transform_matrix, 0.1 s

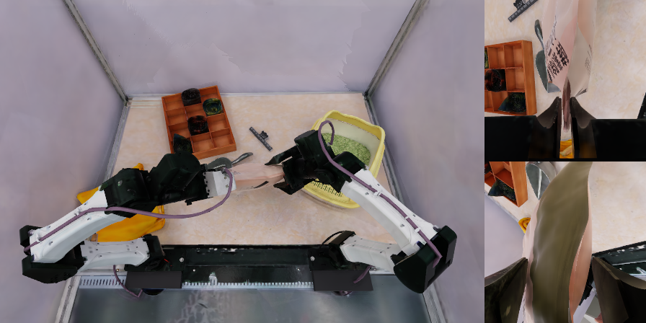R 219 -95 226, 43 43 -80, -72 -37 -58, 68. L 150 94 306, 45 -59 -67, -89 -20 -42, 6. Camera -166 -16 970, 50 3 -87, 0 -100 -3
right matrix: 0.541 -0.725 0.426 0.219 -0.827 -0.366 0.427 -0.095 -0.154 -0.584 -0.797 0.226; gripper: 0.068
left matrix: -0.112 -0.887 0.449 0.150 -0.784 -0.199 -0.588 0.094 0.610 -0.418 -0.673 0.306; gripper: 0.006

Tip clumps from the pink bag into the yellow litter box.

right matrix: 0.605 -0.663 0.440 0.218 -0.773 -0.356 0.526 -0.079 -0.192 -0.658 -0.728 0.258; gripper: 0.027
left matrix: -0.171 -0.883 0.436 0.154 -0.786 -0.145 -0.601 0.085 0.594 -0.446 -0.670 0.303; gripper: 0.000
